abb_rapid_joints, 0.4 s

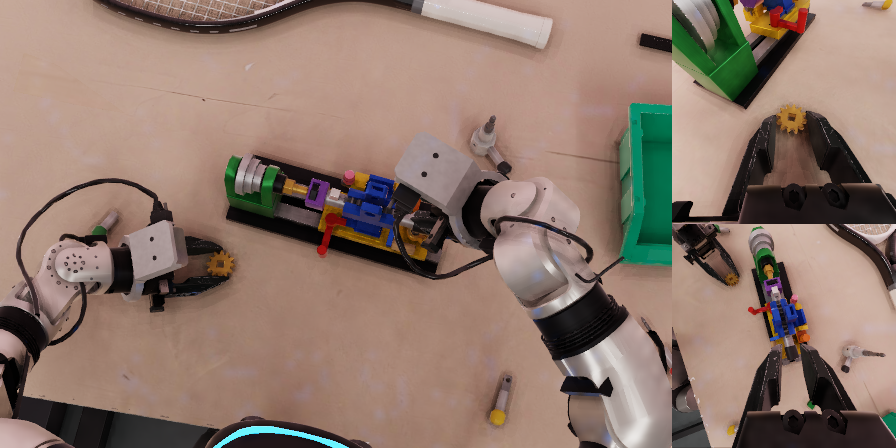R joints -79 -49 49 6 34 62 55, 341 -51 136, 19 52 -83, 95 -32 2, 20. L joints -28 67 -54 22 -50 -21 -47, 266 160 12, 36 -80 -49, -91 -41 0, 32. Camera 81 -19 936, 27 6 -96, 22 -98 0
T_ROB_R: MoveAbsJ [-79.3,-48.9,48.8,5.7,33.9,62.3,54.7], vmax, fine, tool0;
T_ROB_R: g_MoveTo 19.5;
T_ROB_L: MoveAbsJ [-28.1,67.4,-53.9,21.8,-49.9,-21.5,-47.1], vmax, fine, tool0;
T_ROB_L: g_MoveTo 31.8;

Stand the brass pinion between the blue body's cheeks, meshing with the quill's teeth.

T_ROB_R: MoveAbsJ [-57.5,-55.8,34.5,0.8,39.7,41.8,49.9], vmax, fine, tool0;
T_ROB_R: g_MoveTo 20.2;
T_ROB_L: MoveAbsJ [-29.7,78.2,-52.4,8.1,-52.5,-15.6,-45.6], vmax, fine, tool0;
T_ROB_L: g_MoveTo 0.0;
